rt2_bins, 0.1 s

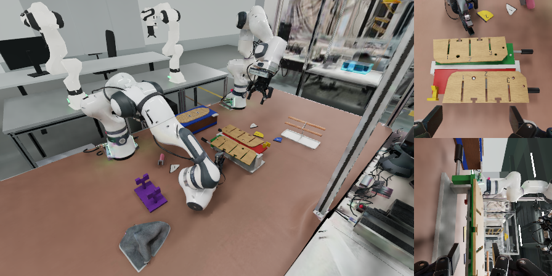R 495 -145 101, -44 90 -1, -1 1 100, 46. L 435 148 311, 2 -45 -89, -100 -6 0, 85. Camera 1050 -716 775, -63 52 -58, 64 77 0

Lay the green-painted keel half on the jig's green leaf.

0 128 128 128 128 128 128 118 128 128 128 128 128 128 0
